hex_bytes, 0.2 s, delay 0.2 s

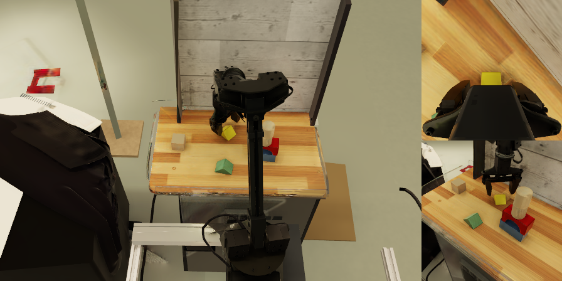R 35 773 637, 0 100 1, 72 -1 70, 55. Camera 809, 0 80 60, 100 0 0

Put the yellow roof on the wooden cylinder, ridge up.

7FF7FF81A7FE7F87D2C30
